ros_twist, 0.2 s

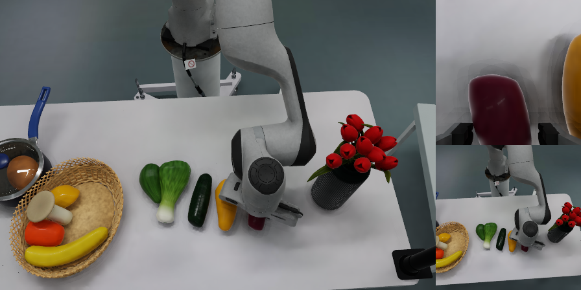R 572 381 30, -8 2 -100, -9 -100 -1, 57. Camera 894 368 967, -45 -13 -88, -30 96 1

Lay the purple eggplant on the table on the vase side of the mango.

twist: {linear: {x: 0.003, y: -0.002, z: 0.049}, angular: {x: 0.03, y: 0.01, z: 0.01}}
gripper: {position: 0.058}
